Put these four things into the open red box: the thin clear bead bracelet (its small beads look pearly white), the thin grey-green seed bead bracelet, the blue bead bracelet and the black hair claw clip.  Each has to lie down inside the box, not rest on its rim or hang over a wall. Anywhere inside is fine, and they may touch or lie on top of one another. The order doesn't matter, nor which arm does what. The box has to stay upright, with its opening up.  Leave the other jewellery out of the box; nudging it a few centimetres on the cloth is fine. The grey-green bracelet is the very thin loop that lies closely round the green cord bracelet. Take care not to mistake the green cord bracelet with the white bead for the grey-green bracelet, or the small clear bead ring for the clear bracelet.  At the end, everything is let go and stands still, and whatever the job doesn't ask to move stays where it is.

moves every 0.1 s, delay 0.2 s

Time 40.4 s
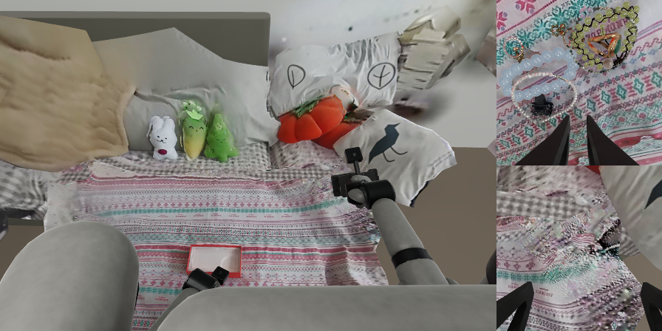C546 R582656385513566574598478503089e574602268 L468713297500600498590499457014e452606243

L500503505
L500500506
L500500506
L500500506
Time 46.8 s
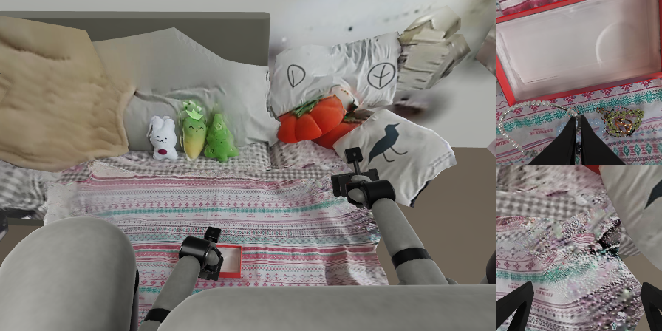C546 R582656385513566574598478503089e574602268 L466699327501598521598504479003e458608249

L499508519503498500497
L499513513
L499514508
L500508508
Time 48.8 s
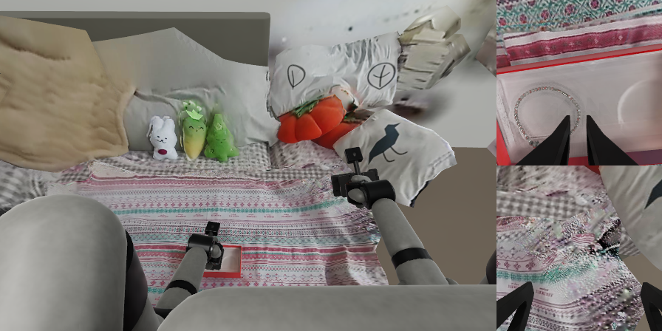C546 R582656385513566574598478503089e574602268 L465710338499596527599505485013e465606264

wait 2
L500485497500500500508
L500471493501500500508
L498473485500503501505
L495484473497504502500
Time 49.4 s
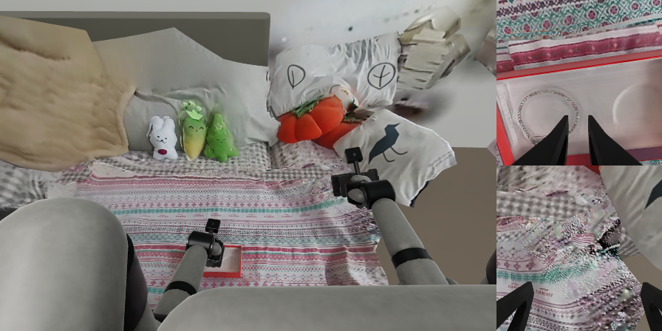C546 R582656385513566574598478503089e574602268 L466705340500596529599504485018e464606262

L497494471495511503500
L499497477495517503500
L498499478495519503500
L492497482496519505500
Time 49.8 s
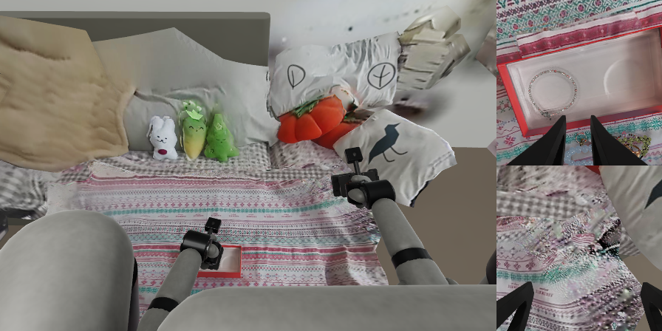C546 R582656385513566574598478503089e574602268 L467698333502596527596505474020e457607252

L494500481496519505500
L495502479496519504500
L495503480496519504500
L494504482496520504500
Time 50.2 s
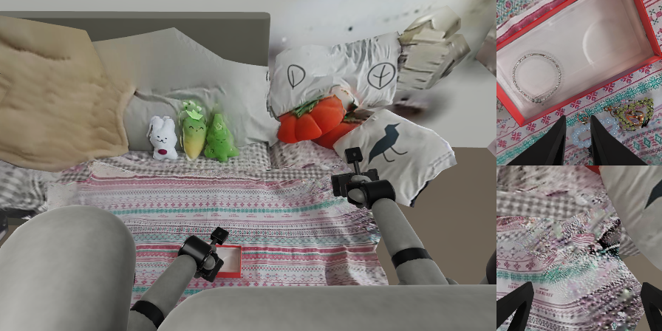C546 R582656385513566574598478503089e574602268 L467698325504598520586507449020e446603251

L495505484497520504500
L494506484497519504500
L494508482496519504500
L494509483496519504500
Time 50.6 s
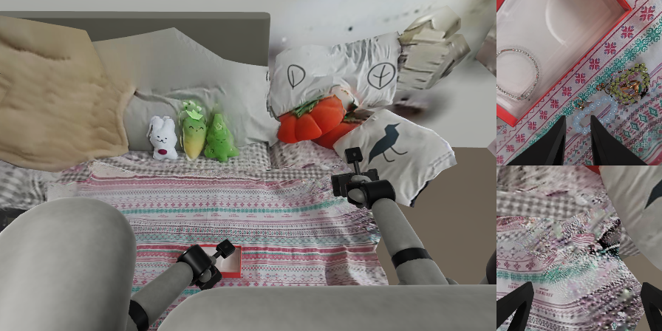C546 R582656385513566574598478503089e574602268 L467700319505599514568507427020e439598253

L494509484496519504500
L494510484496519503500
L495510484496519503500
L494510484496519504500
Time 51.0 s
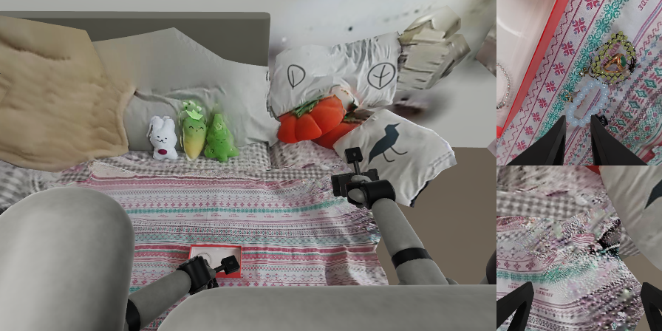C546 R582656385513566574598478503089e574602268 L467704312504600507545505411020e435594257

L496510486497517504500
L496510489497516503500
L498507493498509501500
L501506498
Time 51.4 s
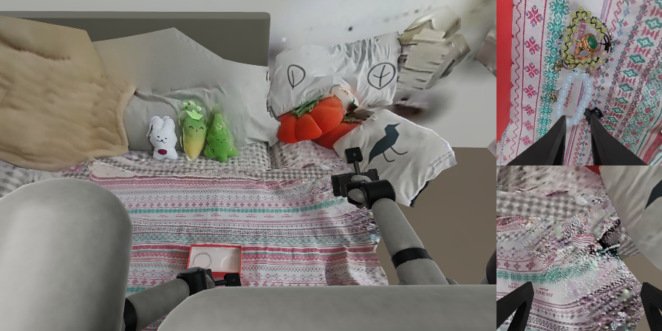C546 R582656385513566574598478503089e574602268 L466708306500600502520502402020e435592260

L503508499
L502509498
L501508498
L502509496
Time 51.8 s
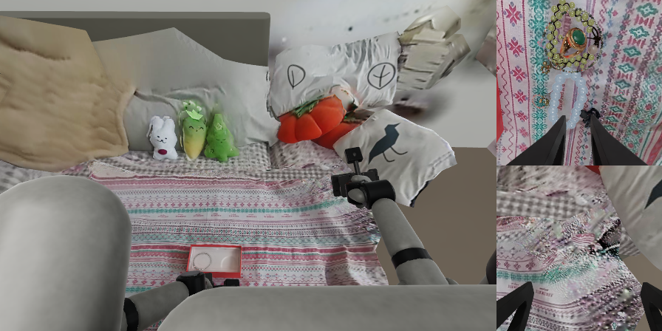C546 R582656385513566574598478503089e574602268 L465710305500600500515500401020e436592261

L502510495
L502508496
L502505498
L502502499
